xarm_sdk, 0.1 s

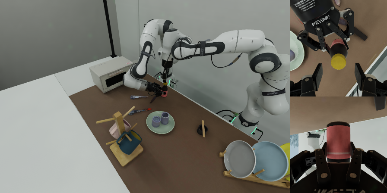R 327 -148 107, -74 54 -40, -59 -81 1, 50. L 328 -151 224, 0 1 -100, -87 -50 0, 57. Camera 993 370 787, -49 -56 -66, -75 66 0
right.set_servo_cartesian([327.1, -148.1, 107.4, 178.4, 66.3, -37.7])
right.set_gripper_position(482)
left.set_servo_cartesian([328.0, -150.7, 224.0, 180.0, 0.4, -60.3])
left.set_gripper_position(557)

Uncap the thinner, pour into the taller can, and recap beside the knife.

right.set_servo_cartesian([326.8, -147.7, 107.5, 178.4, 66.3, -37.6])
right.set_gripper_position(95)
left.set_servo_cartesian([327.3, -147.1, 226.5, 180.3, 0.4, -60.1])
left.set_gripper_position(561)
